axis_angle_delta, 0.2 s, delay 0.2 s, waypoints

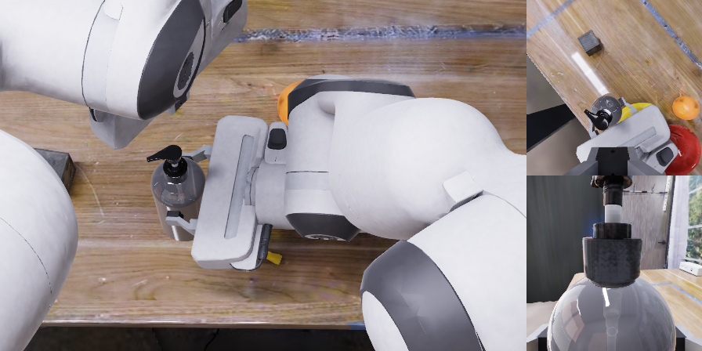R 435 112 153, 16 96 -24, 99 -16 -1, 67. L 455 103 353, -2 3 -100, 77 -63 -4, 0. Camera 9 11 1140, 41 0 -91, -1 -100 0

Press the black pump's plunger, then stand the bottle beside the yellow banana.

right position: 0.3 0.3 -3.2; rotation: -0.72 -0.30 -0.63 1.4; gripper: 2.7
left position: -0.6 0.4 -0.1; rotation: -0.62 -0.48 -0.61 2.4
